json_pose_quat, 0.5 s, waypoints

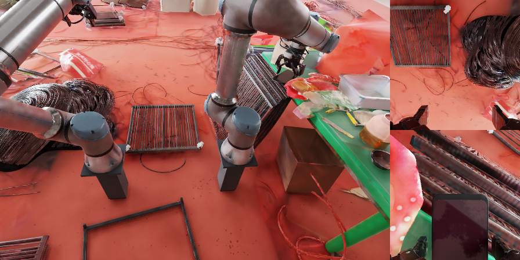R 367 -635 486, 1 0 -100, 82 58 1, 88. L 376 355 734, 50 -1 -87, 1 100 0, 87. Camera -571 2 1057, 69 -11 -71, -11 -99 6
{"right": {"position": [0.367, -0.635, 0.486], "rotation": [0.005, 0.460, 0.888, 0.000], "gripper": 0.088}, "left": {"position": [0.376, 0.355, 0.734], "rotation": [0.258, 0.007, 0.966, -0.003], "gripper": 0.087}}

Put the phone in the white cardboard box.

{"right": {"position": [0.367, -0.633, 0.486], "rotation": [0.001, 0.461, 0.888, 0.004], "gripper": 0.036}}
